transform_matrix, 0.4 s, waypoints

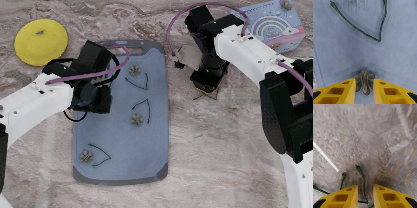R 393 -124 12, 0 0 -100, 86 -50 1, 17. L 328 160 36, 23 -3 -97, -12 -99 0, 19. Camera -1 -10 871, 36 2 -93, 1 -100 -2
right matrix: 0.502 0.865 0.004 0.393 0.865 -0.502 -0.005 -0.124 -0.002 0.006 -1.000 0.012; gripper: 0.017
left matrix: 0.965 -0.122 0.234 0.328 -0.119 -0.993 -0.028 0.160 0.235 -0.001 -0.972 0.036; gripper: 0.019

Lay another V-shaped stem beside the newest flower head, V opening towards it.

right matrix: 0.502 0.865 -0.002 0.394 0.865 -0.502 -0.005 -0.123 -0.006 0.001 -1.000 0.007; gripper: 0.006
left matrix: 0.968 -0.079 0.238 0.339 -0.077 -0.997 -0.018 0.176 0.238 -0.001 -0.971 0.086; gripper: 0.039
